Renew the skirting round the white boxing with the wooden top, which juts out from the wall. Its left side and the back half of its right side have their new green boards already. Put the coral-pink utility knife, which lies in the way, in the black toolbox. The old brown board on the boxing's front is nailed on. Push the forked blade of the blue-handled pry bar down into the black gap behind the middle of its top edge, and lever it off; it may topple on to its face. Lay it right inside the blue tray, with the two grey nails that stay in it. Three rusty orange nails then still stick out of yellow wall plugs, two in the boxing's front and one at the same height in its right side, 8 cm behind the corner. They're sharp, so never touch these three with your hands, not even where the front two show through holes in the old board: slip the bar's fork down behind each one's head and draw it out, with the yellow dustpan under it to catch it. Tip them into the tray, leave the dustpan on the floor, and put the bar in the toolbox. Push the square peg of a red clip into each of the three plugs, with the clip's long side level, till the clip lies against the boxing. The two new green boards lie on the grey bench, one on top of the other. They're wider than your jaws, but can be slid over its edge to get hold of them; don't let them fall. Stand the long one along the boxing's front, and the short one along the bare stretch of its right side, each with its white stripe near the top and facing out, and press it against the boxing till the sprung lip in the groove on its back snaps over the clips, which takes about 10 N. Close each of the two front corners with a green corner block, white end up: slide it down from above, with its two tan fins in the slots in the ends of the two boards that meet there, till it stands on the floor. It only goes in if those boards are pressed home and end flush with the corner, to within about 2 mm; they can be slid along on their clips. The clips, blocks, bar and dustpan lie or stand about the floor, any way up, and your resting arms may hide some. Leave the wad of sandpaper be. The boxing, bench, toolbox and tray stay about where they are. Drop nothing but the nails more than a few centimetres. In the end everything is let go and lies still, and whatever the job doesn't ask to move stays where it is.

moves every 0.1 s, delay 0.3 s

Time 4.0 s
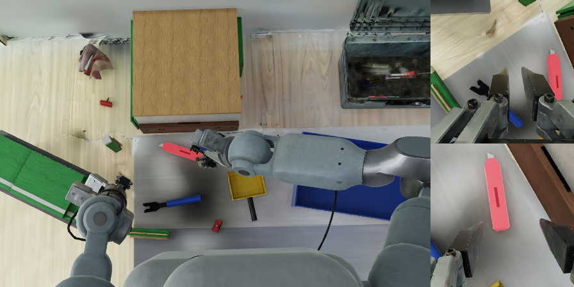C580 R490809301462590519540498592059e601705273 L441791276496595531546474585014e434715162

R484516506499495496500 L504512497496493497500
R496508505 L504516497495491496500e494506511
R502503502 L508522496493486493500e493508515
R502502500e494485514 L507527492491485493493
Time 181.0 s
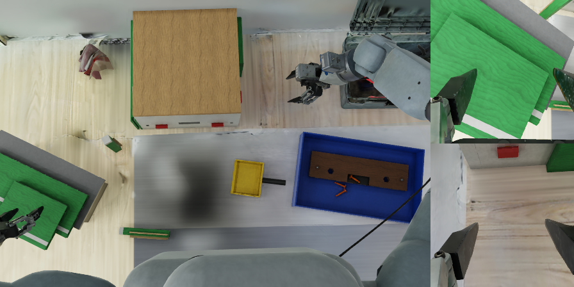C580 R553804343446584499496499600069e614676284 L385775258523582553594468508074e375624230

R503501500 L497497478506485491495
L498498477506485490493
L498499476506485489495
L498501477506485490493
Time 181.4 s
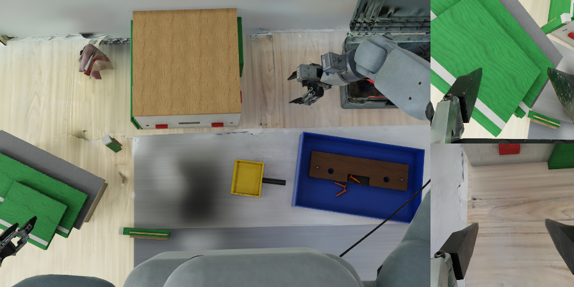C580 R555804343447585498496500600069e614676284 L384773251521572566584452526065e372631222

L497503477506485490495
L497507481506485489494
L496513485504489489500
L498510492502496493500
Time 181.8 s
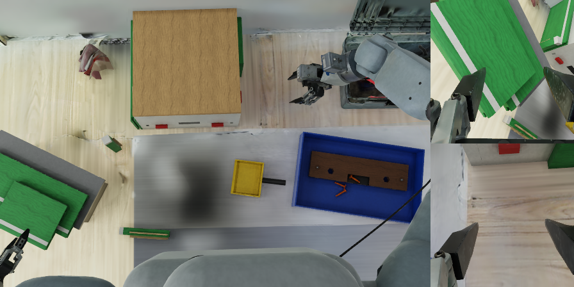C580 R555804343447585498496500600069e614676284 L382771242514562577568437538058e370641217

L497504497502498499500
L498499499502496501500
L498506499504489497500e502508469
L495513499507483492500e506516450
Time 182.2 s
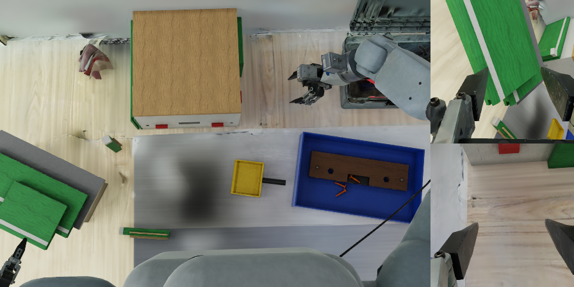C580 R555804343447585498497500600069e614676284 L381775238511557582555428542054e370651212

L491516500508480490500e509519440
L486513501507483492500e511516448
L490509505505489495500
L496504504503495497500
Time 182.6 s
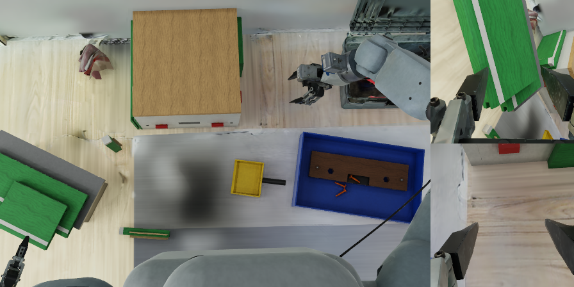C580 R555804343447585498497500600069e614676284 L381779238504551586543422545054e371655204

L498504504503496497500e508505478
L498505504503495497500e510506473
L495504502503494497500
L497504503502495497500
